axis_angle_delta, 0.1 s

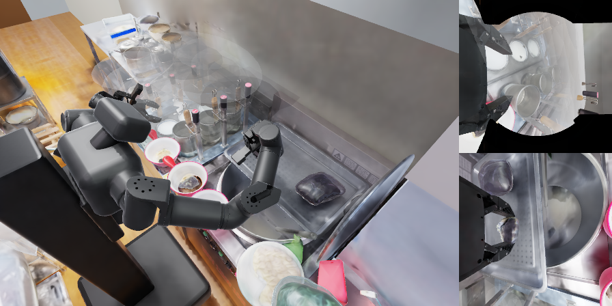R 557 -168 155, 29 -2 -96, 7 100 0, 69. L 373 429 144, 75 -32 -57, -40 -92 -1, 108. Camera -37 -647 1078, 42 51 -76, 77 -64 0

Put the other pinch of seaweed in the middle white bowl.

right position: -2.0 3.5 0.1; rotation: -0.01 0.00 1.00 7.8; gripper: 6.9
